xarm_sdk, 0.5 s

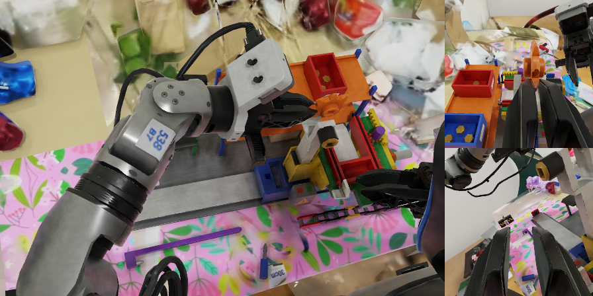R 178 -89 171, 32 95 4, 84 -26 -47, 18. L 266 -28 229, -5 -96 -28, -100 5 0, 6. Camera 20 194 715, 40 -21 -89, -28 -95 10
right.set_servo_cartesian([178.5, -89.1, 170.5, -85.2, -61.6, -22.6])
right.set_gripper_position(191)
left.set_servo_cartesian([265.5, -28.3, 229.3, 179.5, -73.9, -92.5])
left.set_gripper_position(58)

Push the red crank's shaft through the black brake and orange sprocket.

right.set_servo_cartesian([186.5, -119.4, 167.4, -97.7, -56.3, -20.1])
right.set_gripper_position(199)
left.set_servo_cartesian([267.9, -28.7, 226.0, 181.1, -74.0, -93.8])
left.set_gripper_position(0)
